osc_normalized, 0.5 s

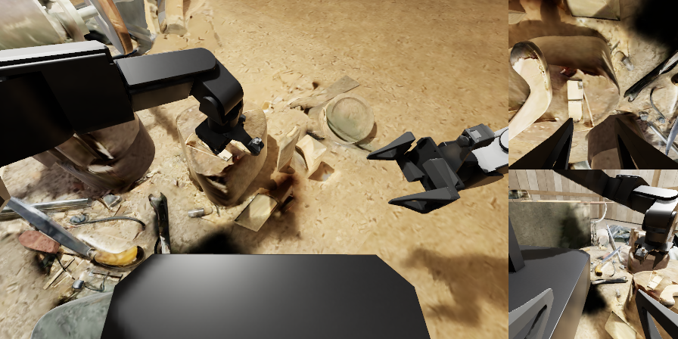R 401 -201 418, -16 99 -1, 99 16 0, 85. L 555 107 296, 6 14 -99, -83 56 3, 42. Base. Camera 217 24 759, 50 0 -87, 0 -100 1

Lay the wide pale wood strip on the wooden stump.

[0.000, 0.000, 0.000, 0.000, 0.000, 0.000, -0.69, 0.000, 0.026, 0.012, 0.002, -0.004, 0.000, 0.16, 0.000, 0.000, 0.000]
